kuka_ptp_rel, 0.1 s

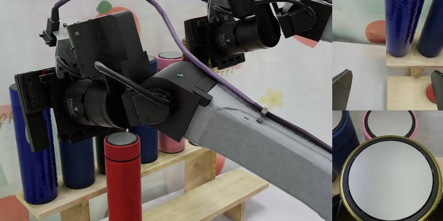R joints 46 84 100 -41 40 14, 343 -25 388, 95 5 -32, 7 -100 4, 64. L joints 31 49 72 -39 25 7, 258 307 371, 96 8 -25, 9 -100 1, 84. Camera -326 531 631, 76 -54 -36, -58 -81 0

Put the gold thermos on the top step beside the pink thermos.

R: PTP_REL {A1 -5.08, A2 -1.30, A3 -1.82, A4 1.28, A5 -5.21, A6 -1.70}
R: GRIP(23.0)
L: GRIP(83.9)
